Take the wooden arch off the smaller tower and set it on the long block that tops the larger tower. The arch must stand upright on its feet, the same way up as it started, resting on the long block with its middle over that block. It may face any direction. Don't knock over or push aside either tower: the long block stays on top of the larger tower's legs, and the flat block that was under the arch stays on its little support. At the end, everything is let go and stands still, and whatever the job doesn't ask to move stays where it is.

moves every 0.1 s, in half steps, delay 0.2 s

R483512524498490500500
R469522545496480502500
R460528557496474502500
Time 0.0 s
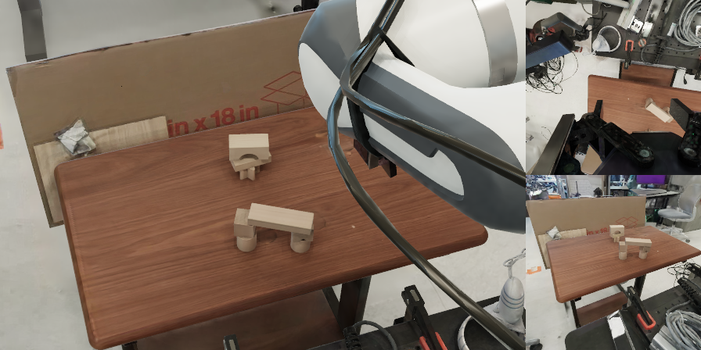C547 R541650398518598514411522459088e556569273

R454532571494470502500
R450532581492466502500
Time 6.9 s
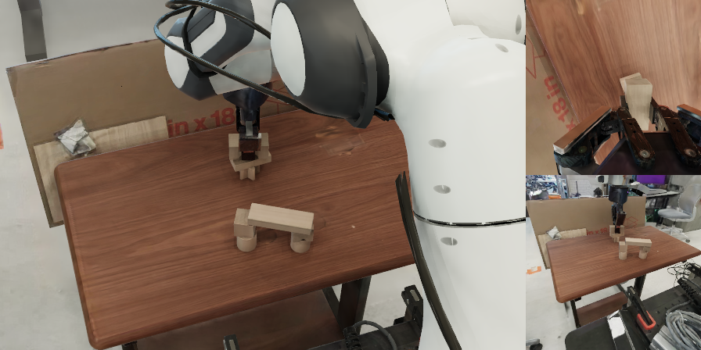C547 R492721467500600500506500400030e526590375

R502494494500500498471
R502496494
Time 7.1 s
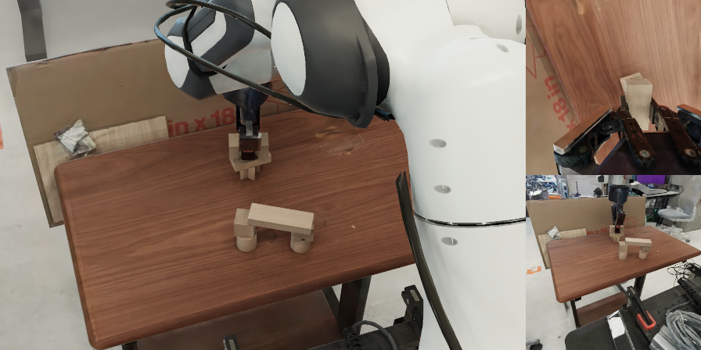C547 R492721467499600500506500400030e526589374

R502498494
R502500492
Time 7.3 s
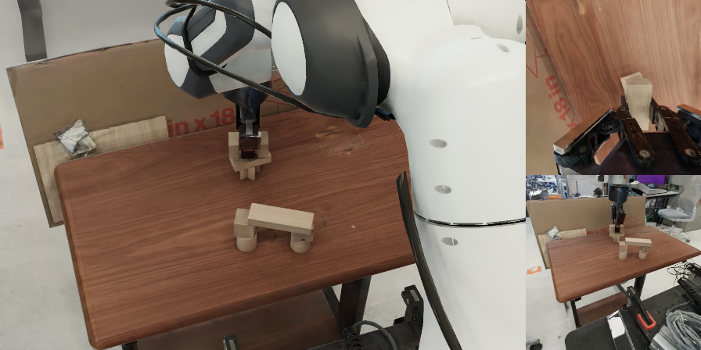C547 R492720467499600500506500400030e526589374

R502500492
R504480490
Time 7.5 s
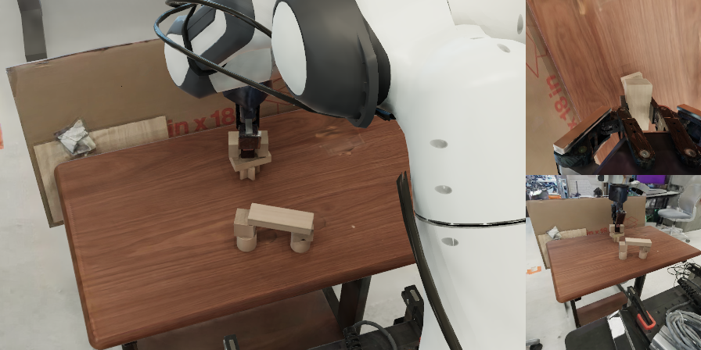C547 R492720467499600500506500400030e526589374

R504458490498500498490
R513424466498506498490
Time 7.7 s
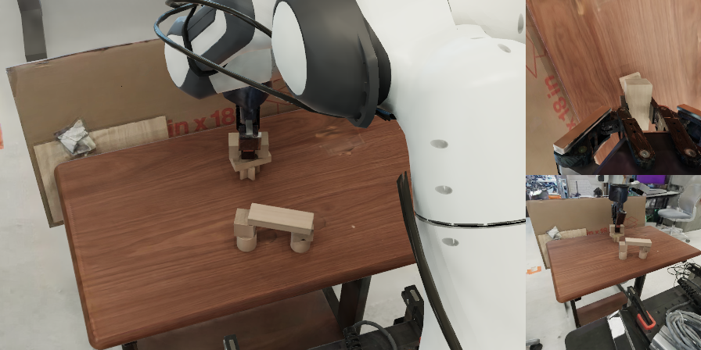C547 R492720466499600500506500400030e526589374

R520400441498514498490
R528410415498518498490
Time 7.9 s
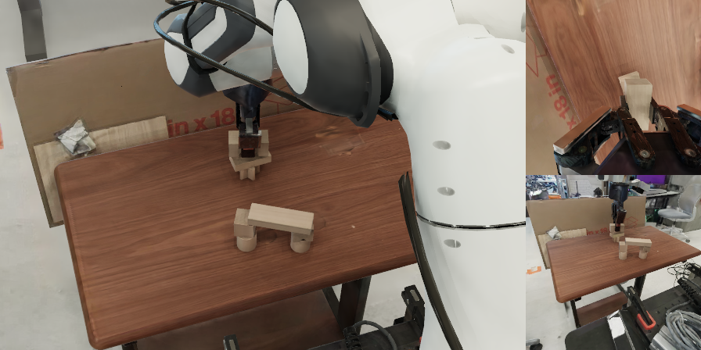C547 R492718466499600500506500400030e527587373

R533428399498522498490
R533448389498522498490
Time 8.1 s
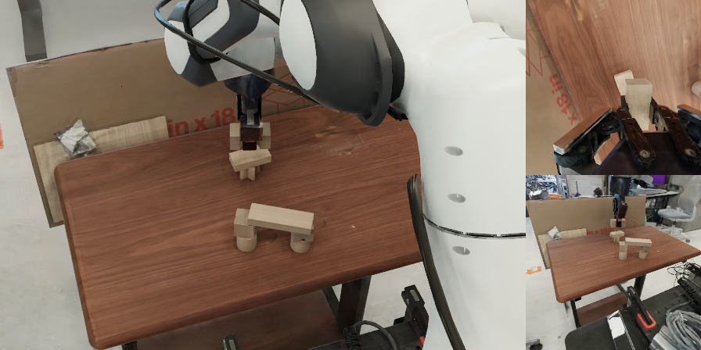C547 R493709463499600501503501400030e529581368

R526470413498518500490
R526484419500518500490
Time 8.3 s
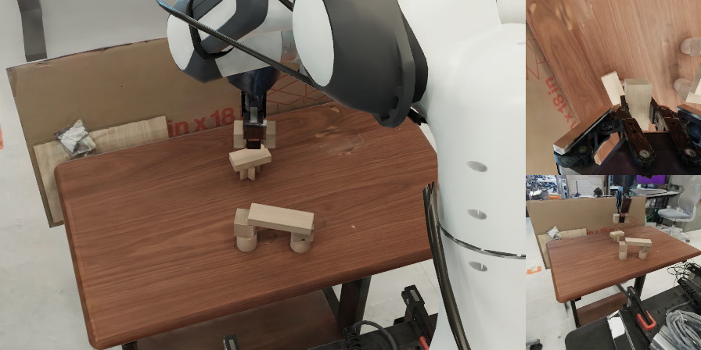C547 R495705455500600499498499400030e530576362

R526492421502518500490
R524496421504520500490
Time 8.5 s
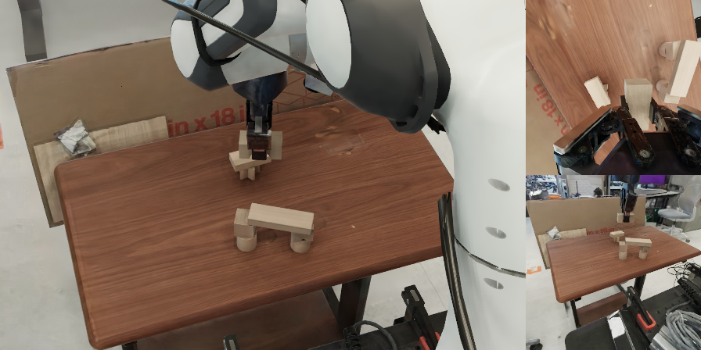C547 R497703448501600498495498400030e532572357

R520496435504518502490
R515500446506516502490
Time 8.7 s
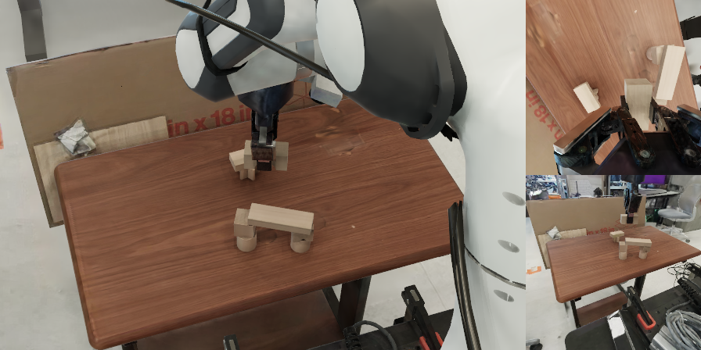C547 R499703442501600498492498400030e533569353

R513506458506514502490
R511510466504514502490
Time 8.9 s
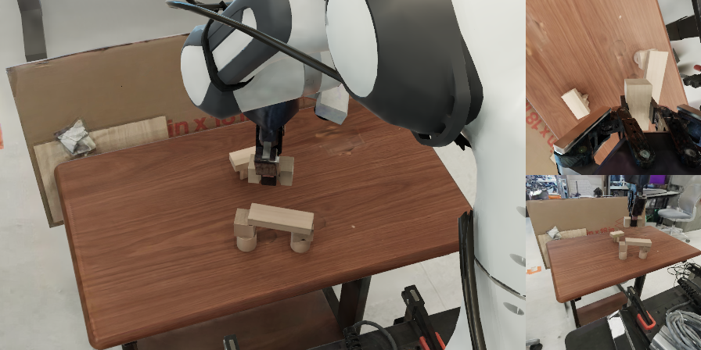C547 R501704437501600498489498401030e534567350

R509512474504512502490
R504510482504510502490
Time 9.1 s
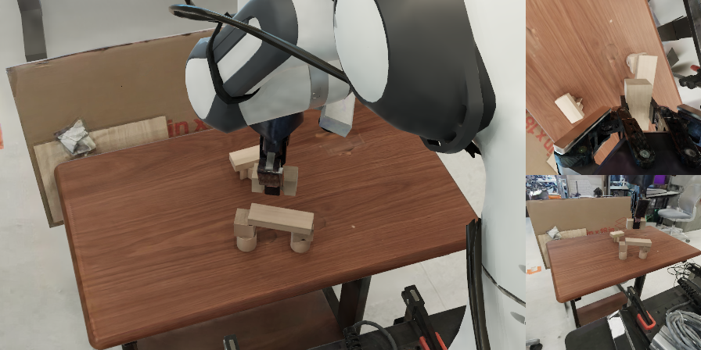C547 R502704434501600498487498401030e535567349

R502506490504510502490
R500504494504510502490
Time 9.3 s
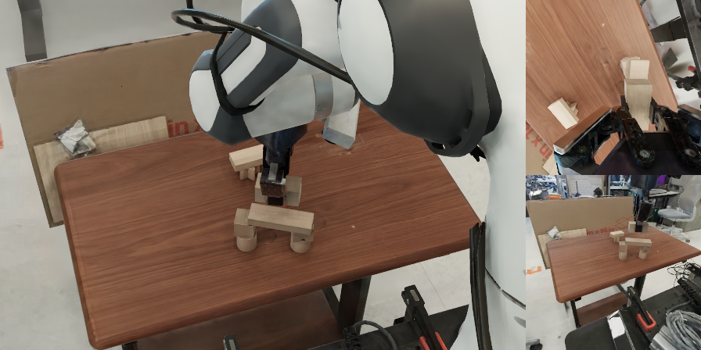C547 R503706431501600498486498401030e535566347

R500502496504510502490
R500502496506510502490
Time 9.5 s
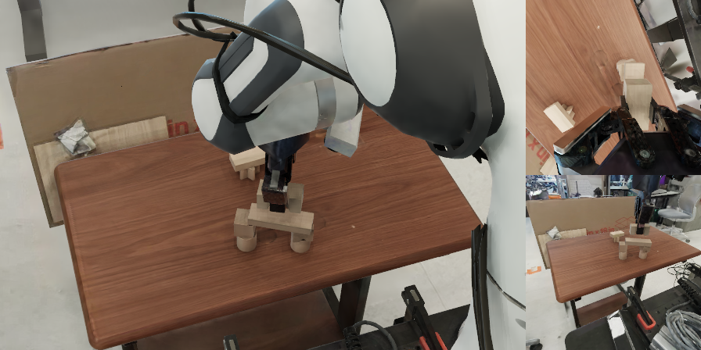C547 R504707429501600498485498401030e535566347

R498502498506508502490
R498500502504508502490
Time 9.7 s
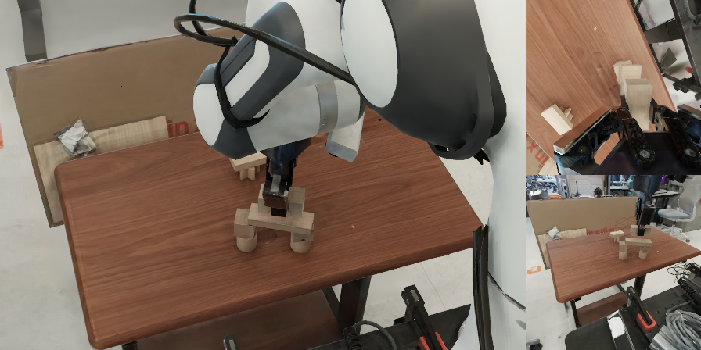C547 R504708428501600498484498401030e536565346

R496498508504506502490
R496494512504506502490
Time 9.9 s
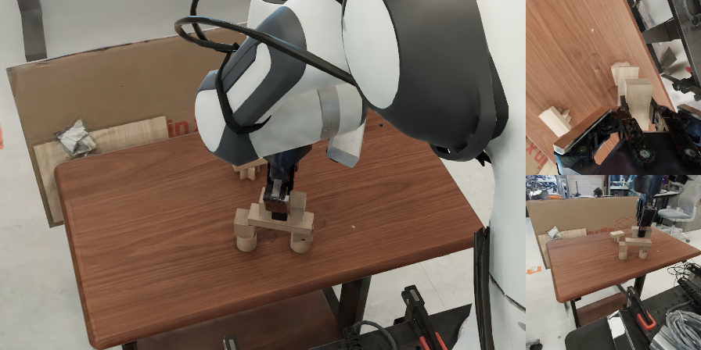C547 R504708427501600498483498401030e536565346

R494494514504506502490
R494494514504506502490
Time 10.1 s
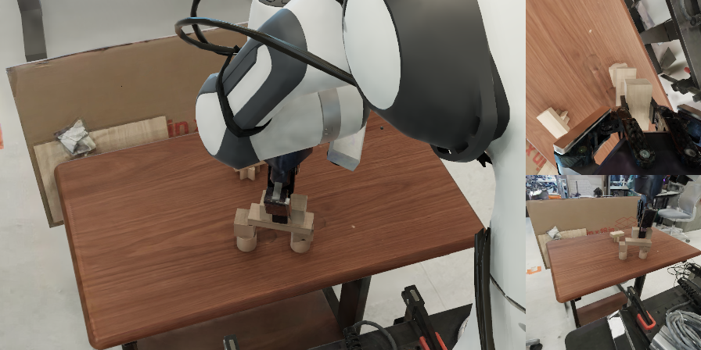C547 R504708426501600498483498401030e536565346

R494494514504506502490
R494496512504506502490
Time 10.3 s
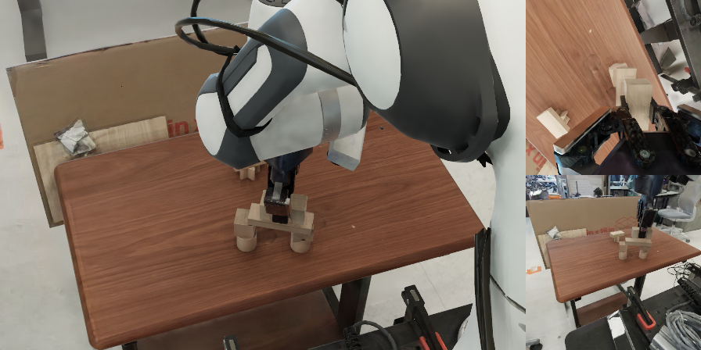C547 R504708426501600498483498402030e536565346

R496496510
R496498506
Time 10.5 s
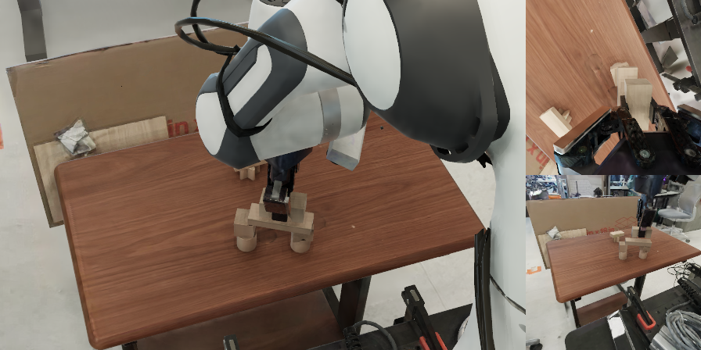C547 R504708427500600499482499402030e536565346

R498500504
hold
